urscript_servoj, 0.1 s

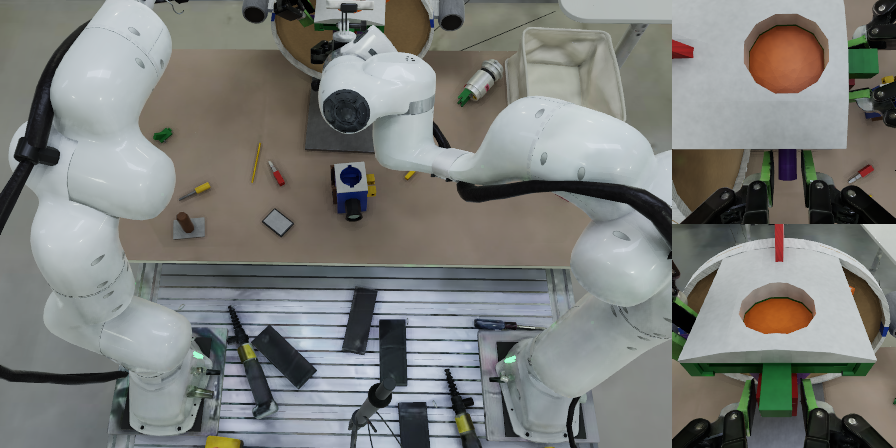R joints 42 -1 6 -114 -69 136 93, 541 19 308, 87 -1 -50, -2 -100 0, 40. L joints -17 12 0 -81 -27 101 78, 596 100 327, -1 -48 -88, -100 4 -1, 26. Camera -245 18 1165, 42 2 -91, 2 -100 -1
servoj([0.7363, -0.0235, 0.1000, -1.9913, -1.1994, 2.3774, 1.6222]) # right
rq_move(138) # right
servoj([-0.3018, 0.2130, 0.0050, -1.4189, -0.4772, 1.7672, 1.3674]) # left
rq_move(179) # left

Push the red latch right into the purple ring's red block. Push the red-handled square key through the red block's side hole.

servoj([0.7363, -0.0237, 0.1000, -1.9917, -1.1984, 2.3774, 1.6222]) # right
rq_move(137) # right
servoj([-0.2994, 0.2131, 0.0057, -1.4137, -0.4752, 1.7605, 1.3681]) # left
rq_move(180) # left
